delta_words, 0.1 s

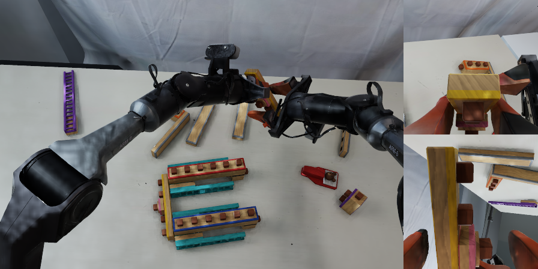R 147 573 469, -67 51 54, -54 17 -82, 68. L 123 535 486, 75 46 48, 67 -49 -56, 31. Camera 758, 0 83 55, 100 0 0

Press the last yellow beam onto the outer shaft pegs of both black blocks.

R left 1 up 6 away 3 tipaway 1 close 3 L tipaway 0 close 31
